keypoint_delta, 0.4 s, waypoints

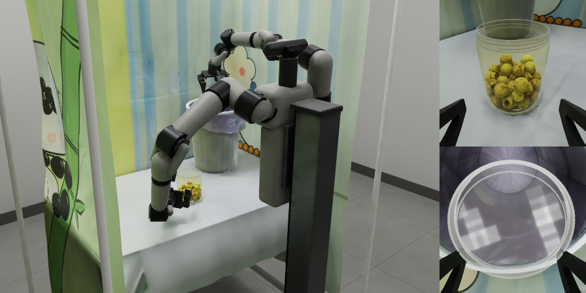R -30 506 2098, -7 98 19, -93 0 -36, 87. L -154 797 1673, 34 17 93, 94 0 -34, 90. Camera 870, 0 34 94, 100 0 0

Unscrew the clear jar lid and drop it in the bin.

R503503507488501495507499503 L502499500502502500492501501
